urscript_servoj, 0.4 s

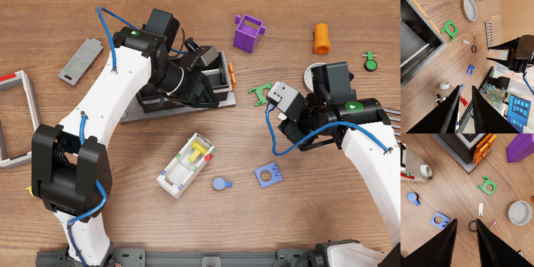R joints 9 82 60 -49 -13 -44, 305 -166 131, 28 26 -92, 81 -59 9, 33. L joints -19 113 95 -65 46 7, 337 5 168, -16 -72 -68, -41 -58 71, 21. Camera 28 35 895, 31 -1 -95, 0 -100 1
servoj([0.1531, 1.4285, 1.0407, -0.8525, -0.2211, -0.7686]) # right
rq_move(164) # right
servoj([-0.3386, 1.9708, 1.6566, -1.1410, 0.8101, 0.1240]) # left
rq_move(198) # left

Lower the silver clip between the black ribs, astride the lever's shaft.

servoj([0.0271, 1.6276, 1.1982, -0.9280, -0.2185, -0.8938]) # right
rq_move(162) # right
servoj([-0.3292, 2.0192, 1.6893, -1.1623, 0.8805, 0.1585]) # left
